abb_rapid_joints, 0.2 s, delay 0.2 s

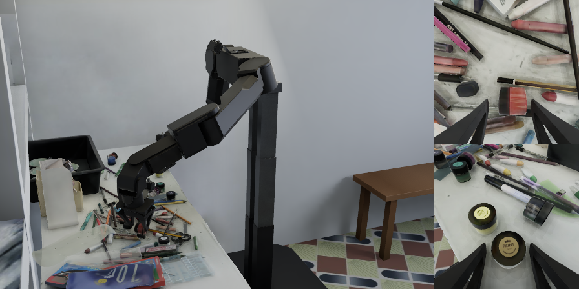R joints 0 19 32 -106 -18 15 36, 457 -9 12, 55 67 -50, 77 -64 0, 53. L joints 72 -43 -96 40 -63 -40 72, 618 465 31, -13 -17 -98, -74 67 -2, 51. Torso joints 20. Base. Camera 832 1854 806, -30 -89 -34, -95 32 0
T_ROB_R: MoveAbsJ [-0.5,18.7,32.4,-105.7,-17.7,14.8,35.6], vmax, fine, tool0;
T_ROB_R: g_MoveTo 52.6;
T_ROB_L: MoveAbsJ [71.7,-42.6,-95.9,40.1,-62.8,-40.1,71.6], vmax, fine, tool0;
T_ROB_L: g_MoveTo 51.3;
Set_torso [20.0];
Set_base [0.0,0.0,0.0];

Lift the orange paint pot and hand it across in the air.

T_ROB_R: MoveAbsJ [-0.5,18.7,32.4,-105.7,-17.7,14.8,35.8], vmax, fine, tool0;
T_ROB_R: g_MoveTo 54.3;
T_ROB_L: MoveAbsJ [71.7,-42.5,-97.5,40.1,-62.3,-40.0,71.3], vmax, fine, tool0;
T_ROB_L: g_MoveTo 51.8;
Set_base [-0.2,0.3,0.0];
